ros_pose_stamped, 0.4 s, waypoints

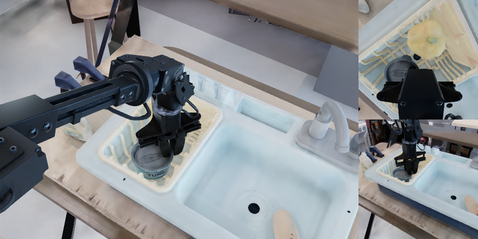R 311 -4 76, -1 -2 -100, 83 -56 0, 7. Camera 35 -209 575, 52 35 -78, 56 -83 0
pose: {position: {x: 0.3110, y: -0.0045, z: 0.0764}, orientation: {x: 0.882, y: 0.471, z: -0.009, w: 0.007}}
gripper: {position: 0.0069}

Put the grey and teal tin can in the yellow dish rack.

pose: {position: {x: 0.3108, y: -0.0036, z: 0.0746}, orientation: {x: 0.881, y: 0.474, z: -0.009, w: 0.009}}
gripper: {position: 0.0204}
